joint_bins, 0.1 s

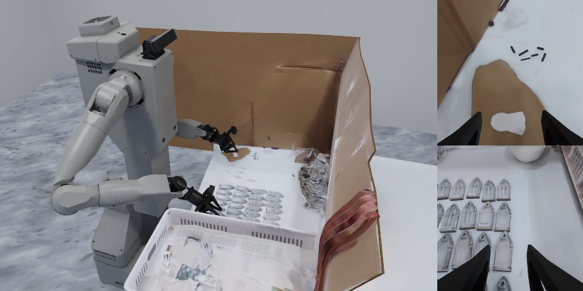R joints 14 -55 25 123 -62 -13 -37, 471 -245 125, 85 11 -52, 7 -99 -9, 36. L joints -34 2 1 -125 23 35 -41, 363 327 63, 63 46 -63, 54 -84 -9, 56. Camera 887 -1392 1306, -28 78 -56, 94 34 0

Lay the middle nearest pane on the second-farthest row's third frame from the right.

131 128 125 129 129 128 129 105 128 128 128 128 128 128 128 161
